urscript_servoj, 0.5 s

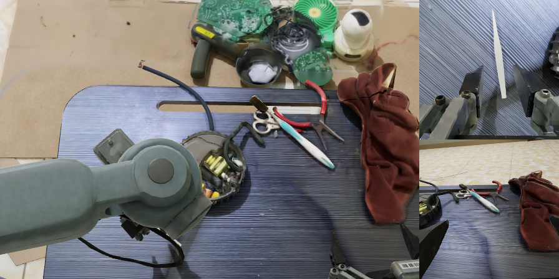R joints -102 70 29 128 17 -11 2, 414 -196 103, 95 18 -27, 17 -98 -3, 101. L joints -12 -52 62 -110 -152 -30 -87, 430 121 54, 21 13 -97, 71 -70 6, 31. Camera 112 18 929, 47 2 -88, 4 -100 0
servoj([-1.7816, 1.2250, 0.5034, 2.2345, 0.3038, -0.1922, 0.0418]) # right
rq_move(0) # right
servoj([-0.2087, -0.9073, 1.0785, -1.9216, -2.6461, -0.5274, -1.5140]) # left
rq_move(178) # left

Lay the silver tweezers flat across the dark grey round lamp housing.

servoj([-0.2531, -0.9772, 1.0993, -1.7935, -2.7820, -0.6243, -1.5280]) # left
rq_move(181) # left
